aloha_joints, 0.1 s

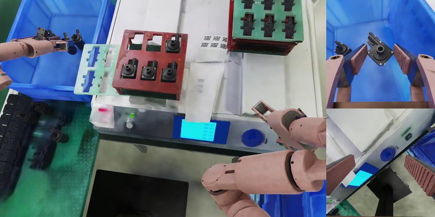R joints -58 102 154 -138 -22 135 -19, 390 -454 255, 29 -1 -96, -67 -72 -19, 81. L joints -119 -89 123 -82 4 65 -41, 657 248 176, 68 -14 -72, -20 -98 0, 49. Camera 202 -239 875, 31 11 -94, 14 -99 -7
[-2.079, -1.547, 2.145, -1.434, 0.073, 1.135, -0.718, 0.60, -1.018, 1.778, 2.693, -2.415, -0.381, 2.356, -0.325, 1.00]

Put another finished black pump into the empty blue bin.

[-2.025, -1.562, 2.136, -1.330, 0.121, 1.004, -0.746, 0.08, -1.018, 1.778, 2.693, -2.415, -0.381, 2.356, -0.325, 1.00]
